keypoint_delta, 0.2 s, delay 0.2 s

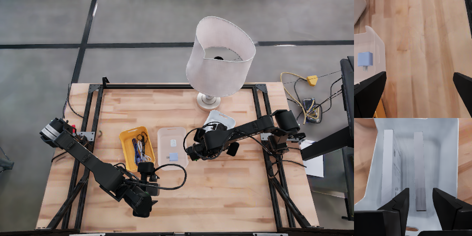R 175 933 336, 19 86 48, 92 2 -39, 26. L -86 867 109, 52 85 7, -6 12 -99, 79. Camera 1036, 0 90 43, 100 0 0

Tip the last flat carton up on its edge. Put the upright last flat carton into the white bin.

R522443483401492506513500525 L500500500500500495500499504
